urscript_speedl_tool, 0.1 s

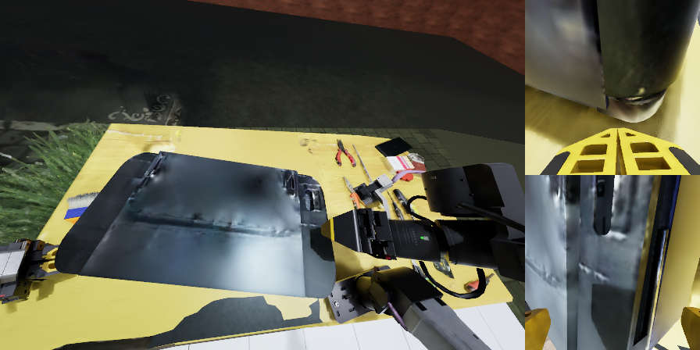R 181 295 49, -70 70 17, 71 71 0, 87. L -341 413 12, 89 33 31, 33 -1 -95, 0. Camera 454, 10 86 51, 99 -12 0

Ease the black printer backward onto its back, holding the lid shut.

speedl(in_tool([-0.015, -0.004, 0.018, 0.00, 0.02, 0.09]), a=5) # right
rq_move(17) # right
speedl(in_tool([0.000, 0.000, 0.000, 0.00, 0.00, 0.00]), a=5) # left
rq_move(255) # left
